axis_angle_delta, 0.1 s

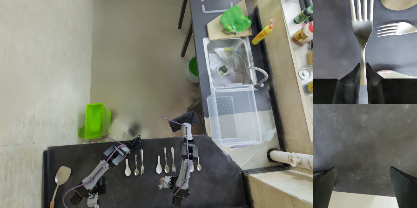R 125 -480 133, 28 -3 -96, -19 -98 -2, 86. L 345 20 58, -8 -5 -100, -94 35 6, 8. Camera -5 -1 1348, -16 7 -99, 41 91 0

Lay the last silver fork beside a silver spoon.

right position: 0.0 0.0 0.0; rotation: -0.88 -0.45 -0.16 0.1; gripper: 8.7
left position: 0.4 -0.3 1.6; rotation: -0.60 -0.80 0.00 2.6; gripper: 0.0
